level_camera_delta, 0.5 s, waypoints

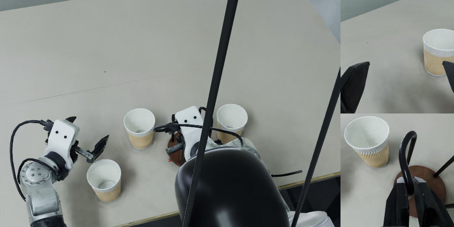R 25 780 502, -34 60 72, 90 -2 44, 7. L -176 766 519, 45 24 86, 87 11 -49, 82. Camera 879, 0 81 59, 100 0 0

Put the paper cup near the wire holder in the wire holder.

R522471470503494498534
